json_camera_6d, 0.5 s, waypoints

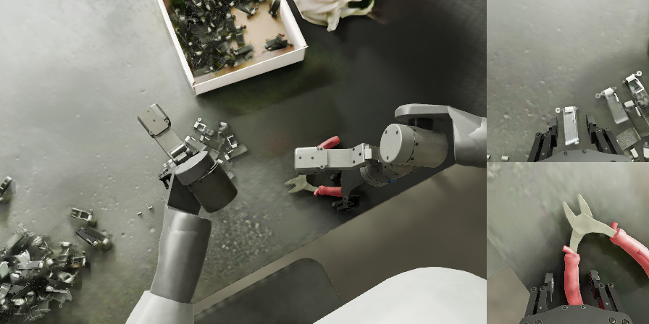R 184 57 900, -25 31 92, 3 -94 33, 47. L -132 9 916, -30 -10 95, 80 -57 19, 38. Camera 885, 0 -33 -95
{"right": {"position": [0.184, 0.057, 0.900], "rotation": [-0.968, -0.109, -0.227, 0.030, -0.945, 0.327], "gripper": 0.047}, "left": {"position": [-0.132, 0.009, 0.916], "rotation": [-0.526, -0.812, -0.253, 0.796, -0.575, 0.191], "gripper": 0.038}}

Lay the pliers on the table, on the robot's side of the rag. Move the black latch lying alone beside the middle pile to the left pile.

{"right": {"position": [0.184, 0.057, 0.900], "rotation": [-0.968, -0.109, -0.227, 0.030, -0.945, 0.326], "gripper": 0.004}, "left": {"position": [-0.132, 0.009, 0.916], "rotation": [-0.528, -0.810, -0.256, 0.794, -0.578, 0.189], "gripper": 0.000}}
